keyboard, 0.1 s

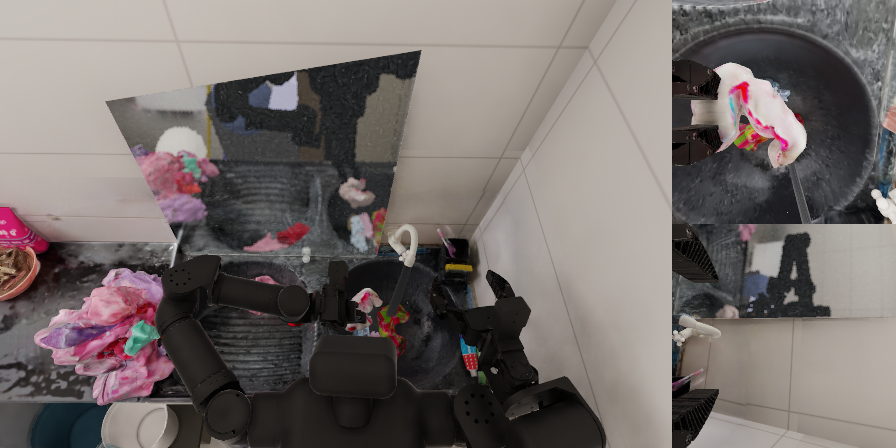R 277 782 372, -13 28 95, 99 -1 14, 105. L 85 1187 409, 34 93 17, 94 -33 -9, 21. Camera 1264, 2 85 53, 100 -2 0

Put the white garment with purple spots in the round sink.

L> d13 f1 s2 l1 x21
